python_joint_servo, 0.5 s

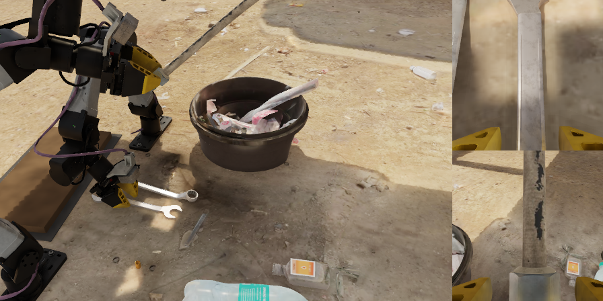R joints 64 67 85 -39 41 13, 233 -71 423, 90 36 -27, 37 -93 2, 50. L joints -93 110 62 -44 -39 -92, 86 -8 18, 63 -1 -77, -3 -100 -1, 35. Camera 549 -677 743, -23 77 -59, 96 28 0
right.servo_j([1.122, 1.168, 1.492, -0.687, 0.711, 0.229])
right.gripper.move(0.050)
left.servo_j([-1.627, 1.927, 1.081, -0.761, -0.684, -1.608])
left.gripper.move(0.035)

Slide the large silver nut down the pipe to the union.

right.servo_j([1.303, 1.125, 1.560, -0.890, 0.885, 0.347])
right.gripper.move(0.056)
left.servo_j([-1.611, 1.776, 1.249, -1.045, -0.588, -1.572])
left.gripper.move(0.046)
